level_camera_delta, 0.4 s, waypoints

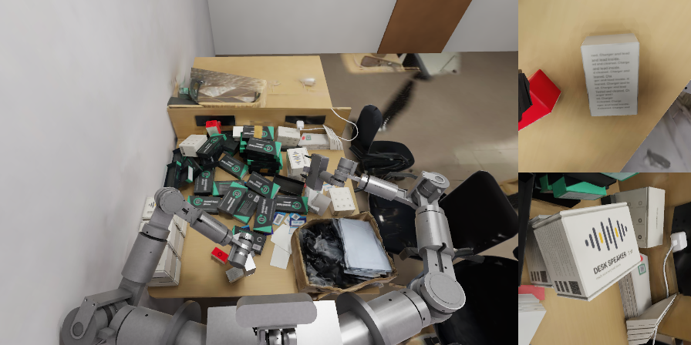R 240 1146 845, -32 59 74, 18 -73 66, 96. L -82 1288 376, -11 99 -3, 39 1 -92, 88. Camera 1415, 0 82 57, 100 0 0

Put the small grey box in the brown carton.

R500500500 L485514494497491503501
